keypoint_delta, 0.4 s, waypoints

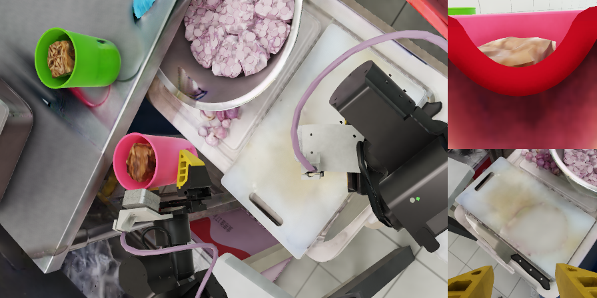R -244 701 -43, -67 74 -4, -6 1 100, 47. L -566 724 -75, -17 5 98, 98 0 17, 77. Camera 960, -53 85 -6, 85 53 0

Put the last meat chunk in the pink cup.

R502506501509508498512510507 L419453533346497474447495440
